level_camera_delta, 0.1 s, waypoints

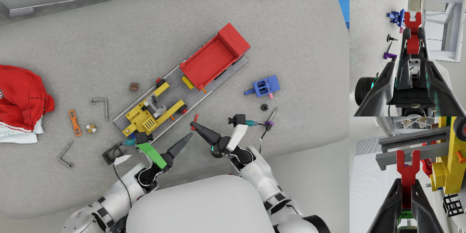R 64 939 64, -81 0 58, -9 99 -14, 9. L 36 933 32, 70 18 69, 13 -98 13, 27. Camera 1023, 1 100 9, 100 -1 0

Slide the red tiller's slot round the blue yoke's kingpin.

R500500500500500500491 L505500505501501499499
